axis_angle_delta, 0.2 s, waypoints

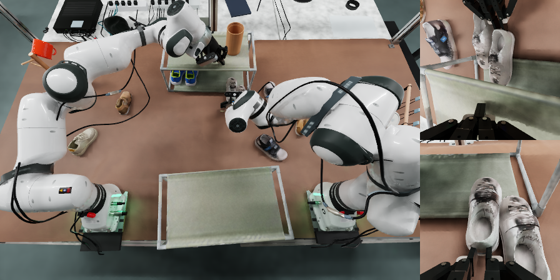R 520 -95 33, 74 -3 -67, -3 -100 1, 16. L 641 -41 204, 11 -51 -86, 6 86 -50, 0. Camera -50 18 932, 35 1 -94, -1 -100 -1

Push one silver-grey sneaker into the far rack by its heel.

right position: 2.0 -0.7 0.5; rotation: -0.08 1.00 -0.01 1.9; gripper: 1.6
left position: 0.0 0.0 -1.0; rotation: 0.35 0.55 -0.76 0.6
